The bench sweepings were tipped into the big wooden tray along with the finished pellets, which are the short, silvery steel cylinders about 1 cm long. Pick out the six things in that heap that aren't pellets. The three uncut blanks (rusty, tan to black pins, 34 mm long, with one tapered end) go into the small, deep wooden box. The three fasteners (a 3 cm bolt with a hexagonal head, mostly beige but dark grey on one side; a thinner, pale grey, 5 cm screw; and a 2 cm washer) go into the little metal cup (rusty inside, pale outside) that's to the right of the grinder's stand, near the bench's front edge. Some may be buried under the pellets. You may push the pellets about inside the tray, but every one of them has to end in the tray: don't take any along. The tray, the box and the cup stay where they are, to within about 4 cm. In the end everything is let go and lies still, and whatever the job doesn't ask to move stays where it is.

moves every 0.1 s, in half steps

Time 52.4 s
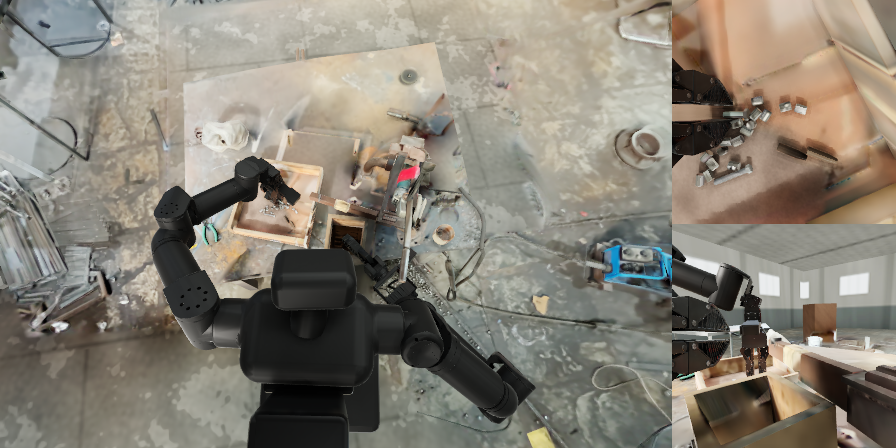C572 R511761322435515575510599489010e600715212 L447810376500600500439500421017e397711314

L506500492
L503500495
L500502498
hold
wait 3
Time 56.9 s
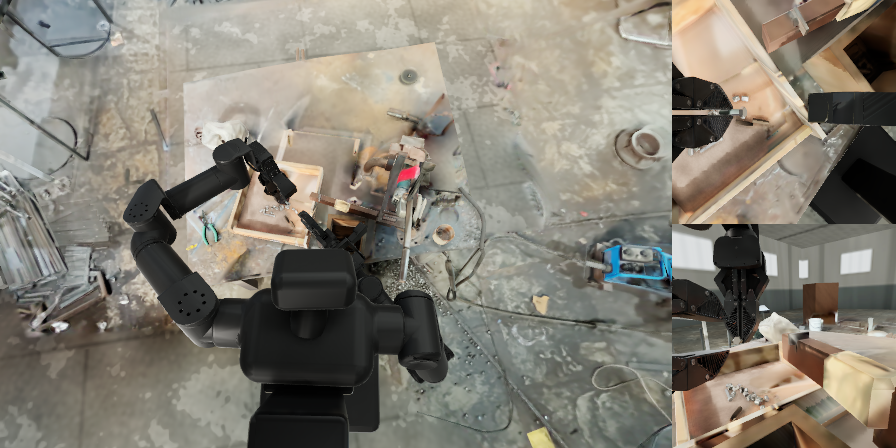C572 R474769344437525574516597481033e566748228 L458776361516597482426499433007e387700313

R462506530500498498500 L514490482
R477504516 L508496490
R483502515 L508498492498502499494
R486506516 L508498490
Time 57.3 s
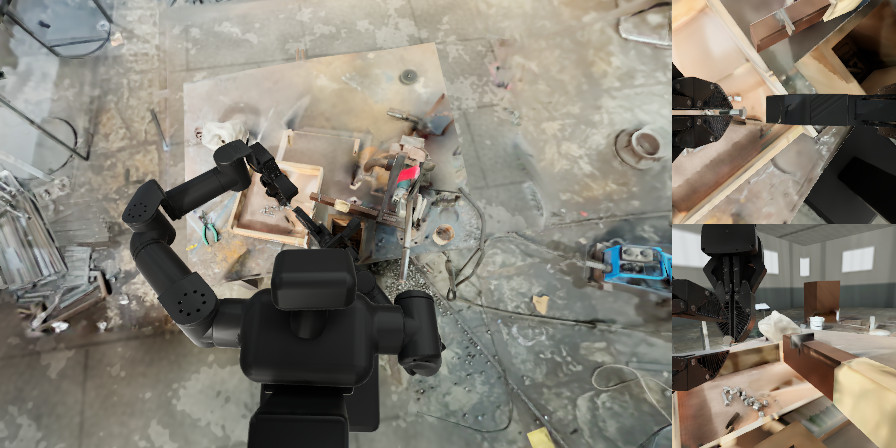C572 R469770349437526573517597480033e561751233 L460775358516597481425500434007e387700312

R484504517e502506531 L510498491
R487504514e508504531 L508498492
R488504509 L506498492
R490504509 L506498492
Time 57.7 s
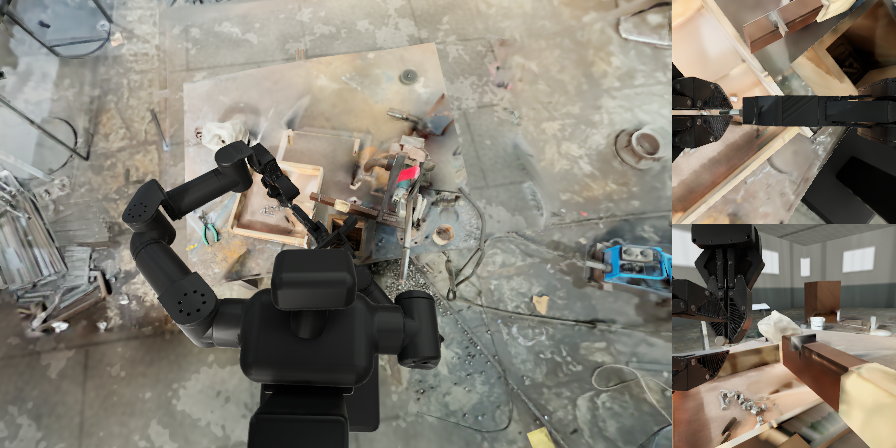C572 R467771351437526573517597480033e561752238 L462774357517597481425500434007e387700312

R492504508 L506500492
R492502508 L504500493
R492502510e508500525 L504500493
R494500508e515500525 L503500495
